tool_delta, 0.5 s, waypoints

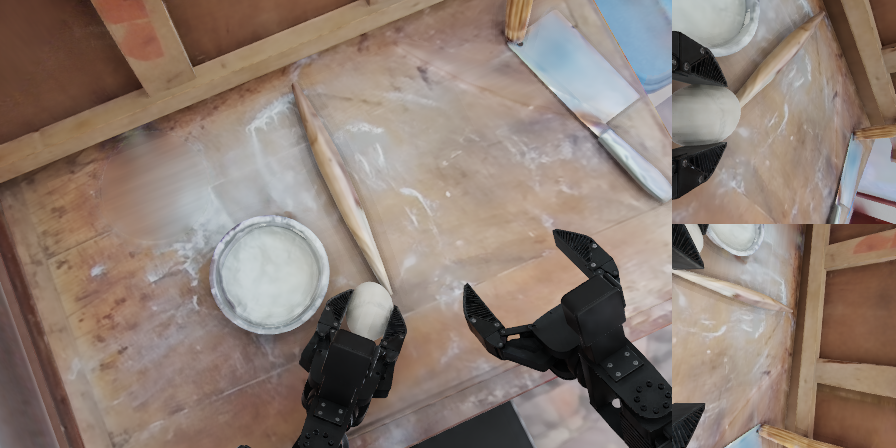R 186 891 175, -41 57 72, 86 -4 52, 108. L 42 1016 128, 29 60 75, 93 -1 -36, 53. Camera 1090, 0 97 22, 100 0 0

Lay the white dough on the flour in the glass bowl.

L518432496498501502480
